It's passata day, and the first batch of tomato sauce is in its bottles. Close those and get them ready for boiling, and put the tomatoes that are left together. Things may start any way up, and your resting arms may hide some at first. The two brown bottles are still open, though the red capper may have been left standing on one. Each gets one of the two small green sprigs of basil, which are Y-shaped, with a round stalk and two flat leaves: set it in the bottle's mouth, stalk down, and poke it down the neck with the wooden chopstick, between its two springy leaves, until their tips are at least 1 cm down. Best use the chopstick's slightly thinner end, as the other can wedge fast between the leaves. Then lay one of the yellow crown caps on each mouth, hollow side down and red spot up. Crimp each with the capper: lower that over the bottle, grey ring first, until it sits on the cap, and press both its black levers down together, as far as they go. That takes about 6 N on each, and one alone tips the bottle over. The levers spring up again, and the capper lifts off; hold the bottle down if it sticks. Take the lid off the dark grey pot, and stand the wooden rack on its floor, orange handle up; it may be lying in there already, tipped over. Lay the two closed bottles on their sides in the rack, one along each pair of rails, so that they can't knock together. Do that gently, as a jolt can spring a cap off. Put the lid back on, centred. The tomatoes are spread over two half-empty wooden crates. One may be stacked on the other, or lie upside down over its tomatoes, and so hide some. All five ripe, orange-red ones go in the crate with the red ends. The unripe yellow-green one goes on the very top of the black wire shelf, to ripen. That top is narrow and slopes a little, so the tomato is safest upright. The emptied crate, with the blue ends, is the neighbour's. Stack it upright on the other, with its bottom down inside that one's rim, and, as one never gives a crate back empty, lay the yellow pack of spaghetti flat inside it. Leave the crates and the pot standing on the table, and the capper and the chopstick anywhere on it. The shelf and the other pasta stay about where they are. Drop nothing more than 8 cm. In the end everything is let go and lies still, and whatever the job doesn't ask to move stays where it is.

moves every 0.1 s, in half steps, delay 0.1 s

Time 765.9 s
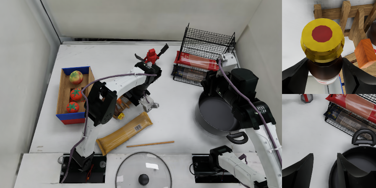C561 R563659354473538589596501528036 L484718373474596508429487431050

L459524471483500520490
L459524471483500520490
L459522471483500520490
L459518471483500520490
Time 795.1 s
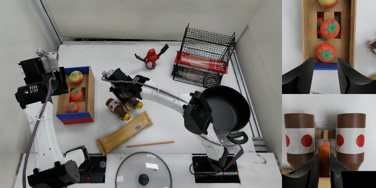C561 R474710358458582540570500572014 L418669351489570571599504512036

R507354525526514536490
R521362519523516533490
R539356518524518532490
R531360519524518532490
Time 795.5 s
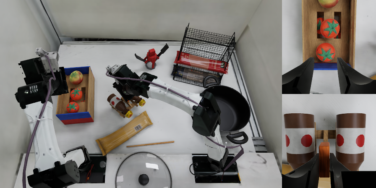C561 R478702359456578544572502570014 L418669351489570571599504512036

R543354523526522533490
R552360519524526532490
R572374516520530527490
R584378520520536527490
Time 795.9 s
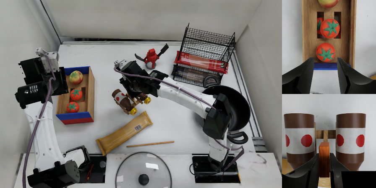C561 R485693360455575549576503565014 L418669351489570571599504512036

R575388518520534524490
R582396516518536523490
R583402514517536521490
R575412511515532520490
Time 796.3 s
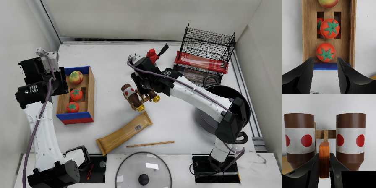C561 R497687361460573556584504554014 L418669351489570571599504512036

R584412512515534518490
R587410512517536517490
R579414509517534517490
R586416509517536517490
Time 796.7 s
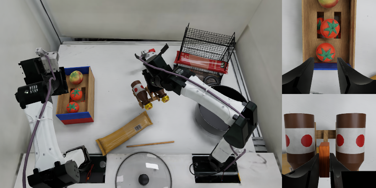C561 R508683363467573560590505543014 L418669351489570571599504512036

R591416510516536516490
R584422510516534516490
R590426507517536514490
R593430504518536513490
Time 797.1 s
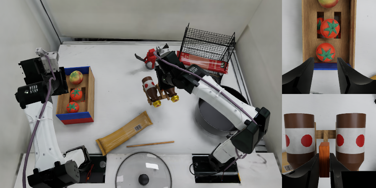C561 R520679364475573564595506531014 L418669351489570571599504512036

R581434503516532511490
R586438499516534511490
R591446495516536511490
R575452494516530511490
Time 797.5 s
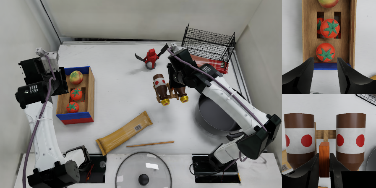C561 R532676364482573566598507518014 L418669351489570571599504512036

R581458489516532509490
R583460490518534510490
R566462493518528510490
R577464491519532508490
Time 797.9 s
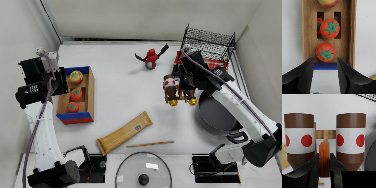C561 R544676362490574567599508506014 L418669351489570571599504512036

R580464490519532508490
R566466493519528508490
R576466492518530505490
R577468491518530505490
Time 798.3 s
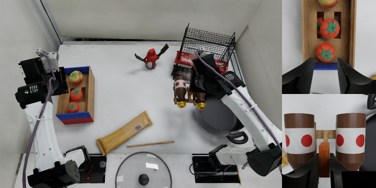C561 R554677360498574567600508495014 L418669351489570571599504512036

R565472494518526505490
R574474488515528506490
R575474487515528506490
R563474493517524504490
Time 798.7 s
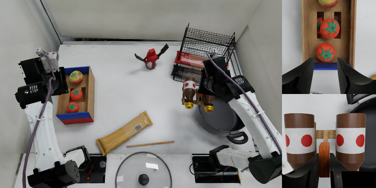C561 R565677358505574567598509483014 L418669351489570571599504512036

R570476488515526503490
R570478488515524503490
R557478491515520503490
R570480488514522500490
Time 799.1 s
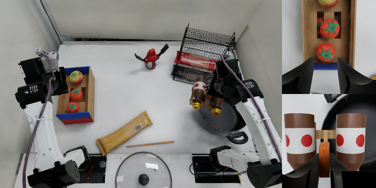C561 R574678356512574566595510472014 L418669351489570571599504512036

R564478489514518500490
R557480491514514500490
R556478493516516499490
R542478495516510499490
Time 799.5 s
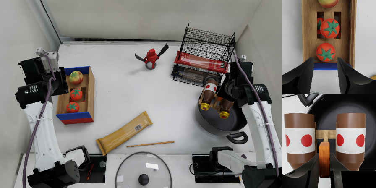C561 R587679353521575563590510458014 L418669351489570571599504512036

R536478498516508499490
R534476500516508499490
R529474503516506499490
R520474507517504497490
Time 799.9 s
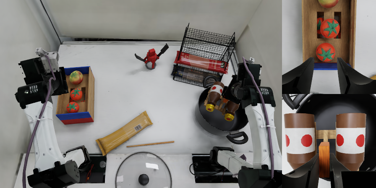C561 R594680351525575561587510452014 L418669351489570571599504512036

R515474506517502497490
R515474506517502497490
R520474507517504497490
R521472508517504497490
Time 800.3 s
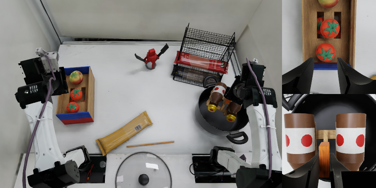C561 R596680351525576560586511450014 L418669351489570571599504512036

R517474507516504494490
R510472510516502494490
R505472511516500494490
R506472512518500495490
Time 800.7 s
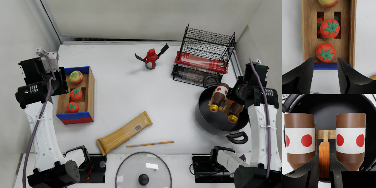C561 R598680350526576559585511448014 L418669351489570571599504512036

R506472512518500495490
R505472511518500495490
R504470512518500495490
R504470512518500495490
R504470512518500495490
R504470512518500495490
R504470512518500495490
R504470512518500495490
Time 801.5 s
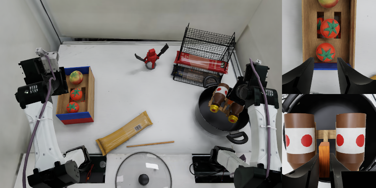C561 R598680350526576559585511448014 L418669351489570571599504512036

R505472513516500494490
R504478515513500495490
R504486515510500497490
R505490513507500497490
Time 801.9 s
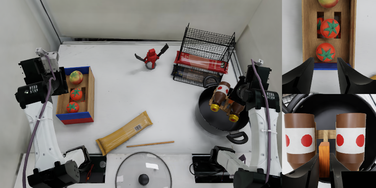C561 R598678350527573563585512449014 L418669351489570571599504512036

R504492512507500497490
R504492512507500497490
R502496514503500495490
R504500515502500494490
R506504516500500490490
R510510517496500488490
R509514519496500485490
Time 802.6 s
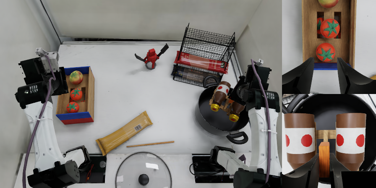C561 R599678350528573563585511449014 L418669351489570571599504512036

R509516519493500485490
R510514517495500487490
R510508517496502488490
R511504515500502490490
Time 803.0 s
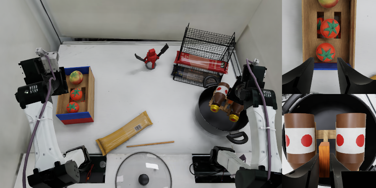C561 R598680351530574561586506450014 L418669351489570571599504512036

R510502514500502490490
R508502513500502493490
R509502511500502493490
R506502512500502493490
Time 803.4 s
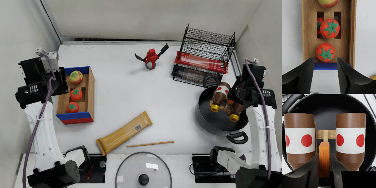C561 R599680351531573561586505450014 L418669351489570571599504512036

R506502512500502493490
R506502512500502493490
R506502512499502494490
R506502512499502494490
R506502509
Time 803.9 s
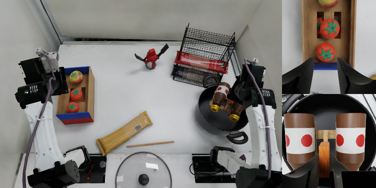C561 R599681351531573560586504450014 L418669351489570571599504512036

R506500509
R504498508
R504498508
R504504508
R505510506
R507522507
R508532506502502494490
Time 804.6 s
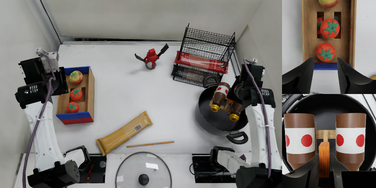C561 R599682352532573560586504450014 L418669351489570571599504512036

R508536506503502495490
R510532507506502495490
R509526509507502493490
R509522511509502494490
